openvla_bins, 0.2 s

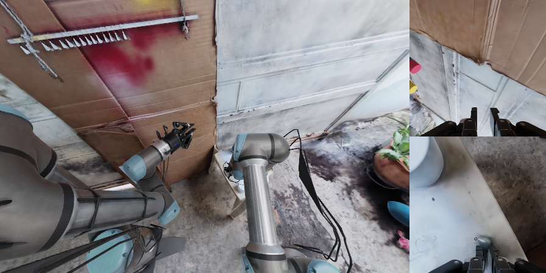R 221 315 1229, -3 62 79, -100 -8 2, 11. L -60 -41 672, 56 -49 66, -27 -87 -41, 20. Camera 1214, -6 -58 -81

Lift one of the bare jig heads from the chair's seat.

128 123 121 128 128 128 0 137 137 140 144 125 136 58
